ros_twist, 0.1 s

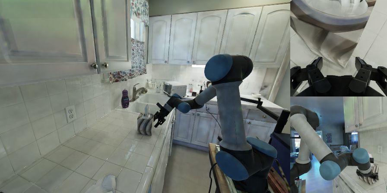R 550 -250 51, 55 35 -76, 53 -85 0, 68. Camera 397 584 551, 26 -92 -30, -96 -28 2

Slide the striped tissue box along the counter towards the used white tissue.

twist: {linear: {x: 0.022, y: 0.054, z: -0.004}, angular: {x: 0.03, y: -0.04, z: 0.06}}
gripper: {position: 0.068}
